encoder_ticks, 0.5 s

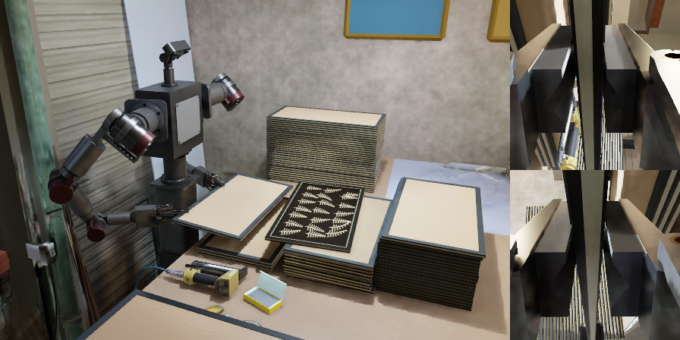R joints 51 -83 -118 -64 6 -65 81, 79 -168 116, 80 60 -5, -7 0 -100, 11. L joints 132 98 -31 -63 -29 -72 -41, 103 148 114, 87 -50 -6, 6 0 100, 12. Camera 935 -1678 932, -32 88 -34, 94 34 0
2632,1104,709,1324,2112,1309,2974,11,3551,3158,1699,1327,1714,1230,1577,12

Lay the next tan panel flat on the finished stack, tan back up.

2652,1139,709,1299,2105,1299,2985,0,3536,3175,1738,1350,1694,1164,1631,0
